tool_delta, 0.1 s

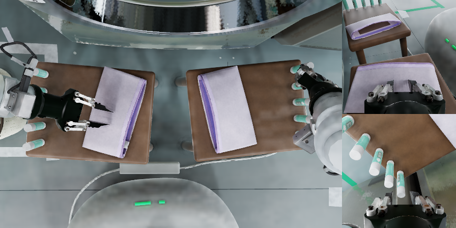R 370 622 84, 28 84 46, -86 0 51, 38. L -115 668 -29, 68 70 -20, -28 1 -96, 31. Camera 956, 6 100 -3, 100 -6 0

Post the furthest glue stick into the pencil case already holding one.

R499500507500500500499 L497501502499499500499
